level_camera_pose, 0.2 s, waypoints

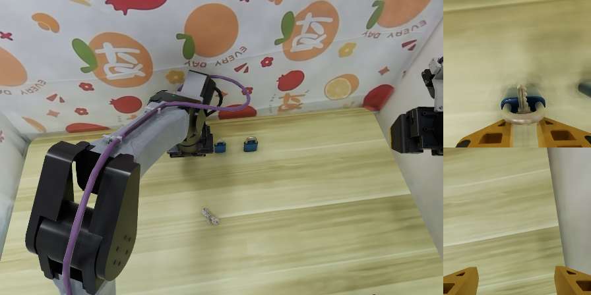R 326 447 302, 2 91 41, 100 0 -4, 54. L -73 646 413, -4 94 33, 100 2 6, 14. Camera 695, 0 84 54, 100 0 0
R581612326502591541600500496054 L482661353496594533600502506014

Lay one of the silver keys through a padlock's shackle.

R582612326502591541600500496055 L482662353496594533600502506012
